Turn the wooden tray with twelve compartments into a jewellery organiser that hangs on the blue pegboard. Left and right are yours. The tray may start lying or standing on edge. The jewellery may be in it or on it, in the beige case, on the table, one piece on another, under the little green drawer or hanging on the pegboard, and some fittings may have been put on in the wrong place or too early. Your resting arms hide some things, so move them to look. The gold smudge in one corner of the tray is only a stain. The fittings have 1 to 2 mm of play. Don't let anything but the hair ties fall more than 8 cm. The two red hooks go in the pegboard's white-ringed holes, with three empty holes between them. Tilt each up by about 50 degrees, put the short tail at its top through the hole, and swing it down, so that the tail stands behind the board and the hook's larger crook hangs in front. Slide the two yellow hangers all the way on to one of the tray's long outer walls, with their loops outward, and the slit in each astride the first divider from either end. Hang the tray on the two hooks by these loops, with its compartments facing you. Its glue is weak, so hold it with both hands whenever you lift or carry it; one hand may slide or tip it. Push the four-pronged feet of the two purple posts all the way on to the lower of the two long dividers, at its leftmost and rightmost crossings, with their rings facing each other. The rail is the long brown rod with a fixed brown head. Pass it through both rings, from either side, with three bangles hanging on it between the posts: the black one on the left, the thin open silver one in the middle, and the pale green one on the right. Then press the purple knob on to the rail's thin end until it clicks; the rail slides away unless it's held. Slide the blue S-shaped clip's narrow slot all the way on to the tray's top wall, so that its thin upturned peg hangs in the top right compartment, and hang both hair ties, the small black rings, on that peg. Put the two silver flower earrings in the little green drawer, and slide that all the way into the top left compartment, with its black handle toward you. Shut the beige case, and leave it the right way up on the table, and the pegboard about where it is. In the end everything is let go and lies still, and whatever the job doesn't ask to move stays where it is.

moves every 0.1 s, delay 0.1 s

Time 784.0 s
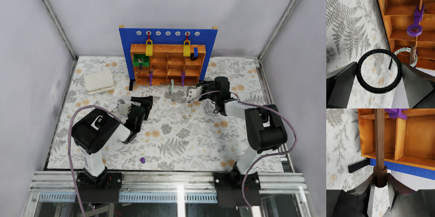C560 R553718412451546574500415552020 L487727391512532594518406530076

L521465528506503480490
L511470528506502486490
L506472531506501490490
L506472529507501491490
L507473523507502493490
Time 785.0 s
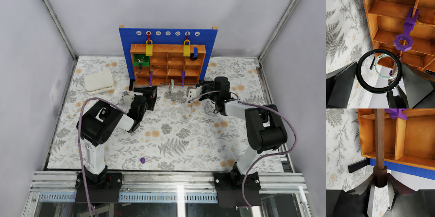C560 R553718412451546574500415552020 L491725404519531593504405531076

L505474517507500495490
L505474514507500495490
L505474511507500496490
L505473509508500496490
L505473510508500496490
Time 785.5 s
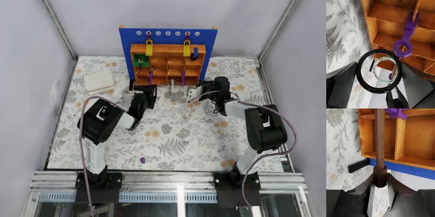C560 R553718412451546574500415552020 L491725406519532593504405531076

L505472510508500495490
L505472510508500495490
L505472510508500495490
L505471510508500495490
L505471510508500495490
L504473509508500496490
L503476507507500496490
L503477507507500496490
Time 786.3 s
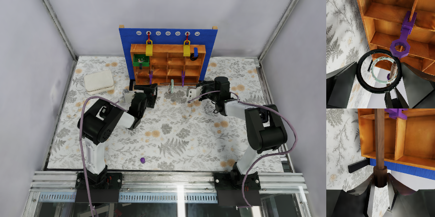C560 R553718412451546574500415552020 L492724406520530593503405530076

L502477507507500496490
L502477507507500496490
L503477507507500496490
L503477507507500496490
L503477506507500496490
L503477506507500496490
L503477506507500496490
L503477506507500496490
L503477506507500496490
L503478506507500496490
L503480506506500497490
L501484504504500498490
L500489502503500498490
L500491501
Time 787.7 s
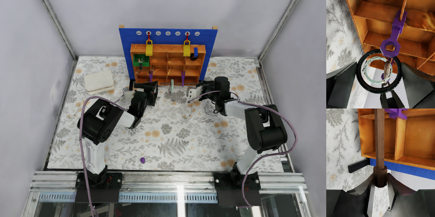C560 R553718412451546574500415552020 L493721408520526594501404527076

L500491501
L501492501
L501492501
L500493500
L500492504
L500492507
L500492509502499498490
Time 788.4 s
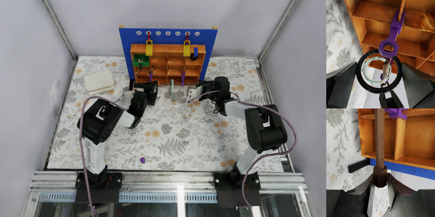C560 R553718412451546574500415552020 L493719409521525595500403526076

L500494510501499497490
L500499507
L503503504
L506505502
L509504501
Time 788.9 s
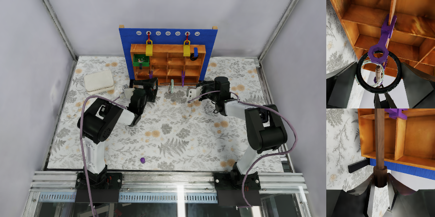C560 R553718412451546574500415552020 L493717411520523595497403524076

L508503500
L508504499
L511506498
L513506498
L512508498
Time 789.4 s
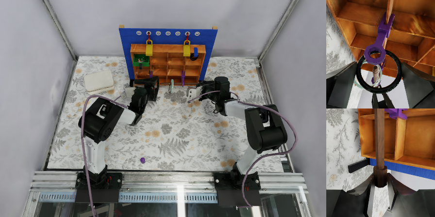C560 R553718412451546574500415552020 L495716412521521595496403523076

L511508497497499502490
L510509497497499502490
L511509497497499502490
L510509498497499502490
L510510498497498502490
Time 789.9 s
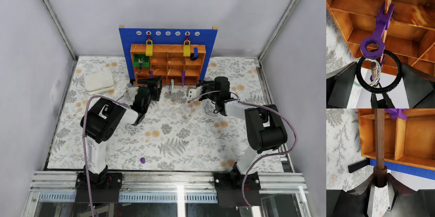C560 R553718412451546574500415552020 L499715412522521595496403522076

L510510498497498503490
L511510498497498503490
L509510497497499503490
L506513499497499502490
L503516500497499502490
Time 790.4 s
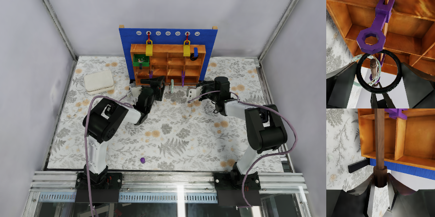C560 R553718412451546574500415552020 L502715412522521595496403522076

L502518501497498502490
L502517501498498502490
L502513502
L502510503
L502505502
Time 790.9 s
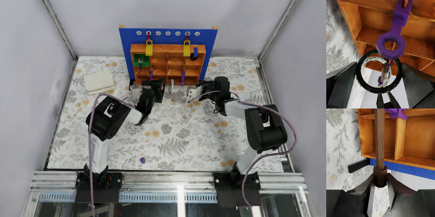C560 R553718412451546574500415552020 L502722413521525595498403526076

L502501501
L501499501
L501498501
L501499500
hold
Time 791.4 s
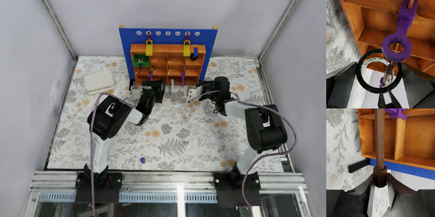C560 R553718412451546574500415552020 L502722413521525595498403526076

hold
L501500500501499500514
L501500500501499500514
L501500500501499500512
hold
L501502500
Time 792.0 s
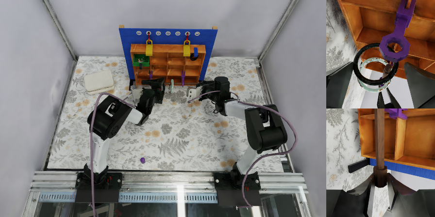C560 R553718412451546574500415552020 L502721413521524595497403525089

L501502500
L501502500
L500502492
L499501484
L497499469
L495499455
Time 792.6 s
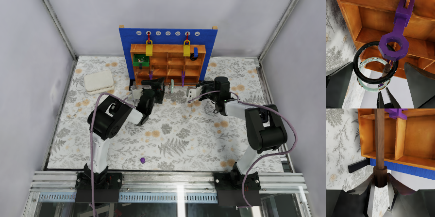C560 R553718412451546574500415552020 L502723411521524595498403525089

L495492460
L493479467501502498500
L490473472501505497500
L483481486499512498500
L481490501497518498500
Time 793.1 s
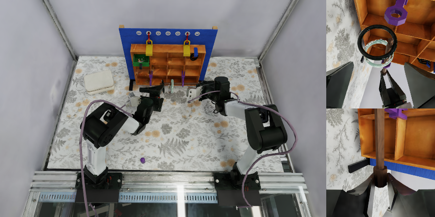C560 R553718412451546574500415552020 L500717398525522594496403524089

L476502514496523499500
L475509515496526500500
L492508505497524500500
L500507499499524500500
L500506495500523500500
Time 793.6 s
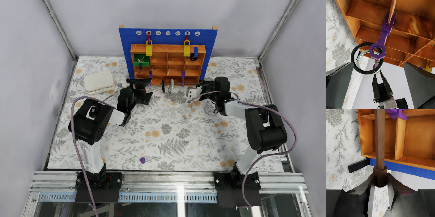C560 R553718412451546574500415552020 L487716407541524588496404528089

L496504496501521500500
L491502499502517500500
L493501497502514501500
L498501494503514501500
L499501494503512501500
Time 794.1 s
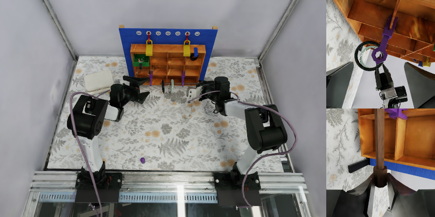C560 R553718412451546574500415552020 L483716408556523580498404528089

L499502495502511501500
L495503497502509501500
L495502497502509501500
L496503497502507501500
L499503496502506501500
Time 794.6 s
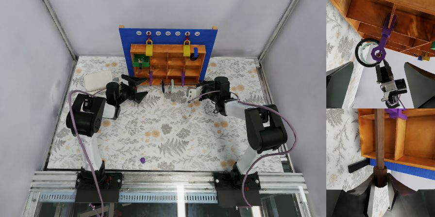C560 R553718412451546574500415552020 L480716409562521576499404527089

L502502495501505501500
L503502496501504502500
L502502496501504502500
L502502497501503502500
L502502497501503502500
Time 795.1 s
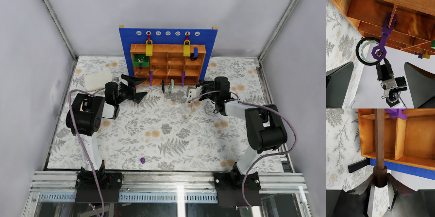C560 R553718412451546574500415552020 L481716408563520575499404527089

L501502498501503502500
L501502497501503502500
L501502497501503502500
L501503497
L501503497
L501503498
L501503497
L501503498
L501503497
L501503497
L501503497
L501503497
L501503497
L500503498
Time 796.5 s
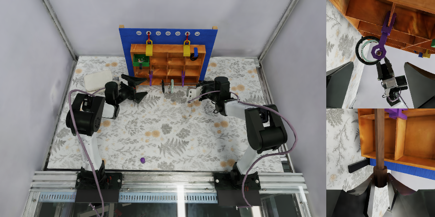C560 R553718412451546574500415552020 L481716408564520574500403526089

L500503499
L500503499
L500503500
L500503500
L500503500
R493500500 L500503500
R487500500 L500503500
R488499500 L500503500
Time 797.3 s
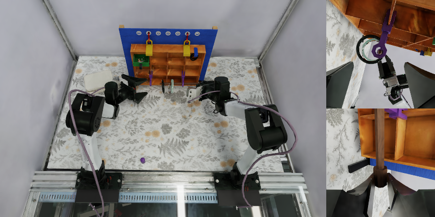C560 R552718412451546574499415552020 L481716407565520573501403525089

R485499500 L500502500
R485499501
R483500501
R483500502
R486500502
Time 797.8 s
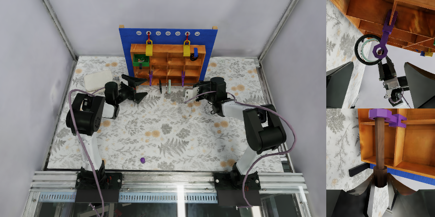C560 R548718411452546575499414552020 L481717407565520573501403525089

R487500503
R487500502500501501490
R485499503
R487499503
R490500503
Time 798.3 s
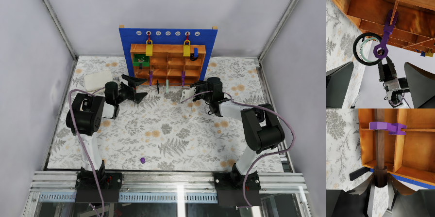C560 R545718411453546575498414551020 L481717407565521573501403526089

R494500503
R495500503
R494500503
R494500503
R494500503
R494499503
R494499503
R495499502
R496499502
